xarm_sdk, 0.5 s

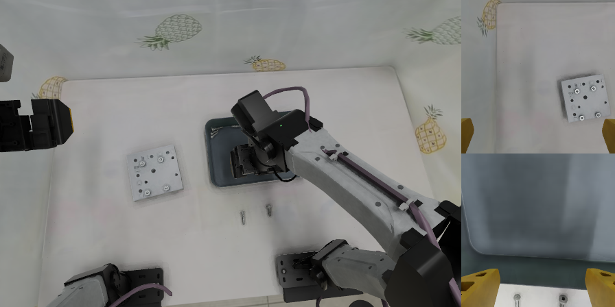R 242 -97 80, 9 7 -99, 9 -99 -6, 63. L 271 274 315, 45 0 -89, 0 -100 0, 94. Camera 77 2 702, 30 -7 -95, -9 -99 4
right.set_servo_cartesian([241.8, -97.2, 79.8, -176.3, -5.6, 4.6])
right.set_gripper_position(569)
left.set_servo_cartesian([271.2, 273.6, 315.2, 179.9, -26.9, -0.2])
left.set_gripper_position(850)

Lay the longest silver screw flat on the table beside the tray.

right.set_servo_cartesian([342.5, -81.4, 47.9, -178.3, -16.0, 3.3])
right.set_gripper_position(573)
left.set_servo_cartesian([271.3, 273.6, 315.4, 179.9, -26.9, -0.2])
